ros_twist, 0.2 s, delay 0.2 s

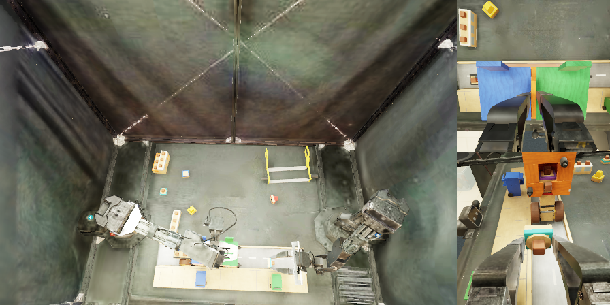R -149 -160 120, -1 96 -28, 100 0 -3, 30. L -119 60 206, 22 1 -97, -2 -100 -2, 7. Camera -224 7 1240, 44 1 -90, 3 -100 0

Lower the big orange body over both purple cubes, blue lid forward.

right_twist: {linear: {x: -0.004, y: -0.002, z: 0.001}, angular: {x: 0.00, y: 0.00, z: 0.00}}
right_gripper: {position: 0.000}
left_twist: {linear: {x: 0.000, y: 0.000, z: -0.028}, angular: {x: 0.00, y: 0.00, z: 0.00}}
left_gripper: {position: 0.000}
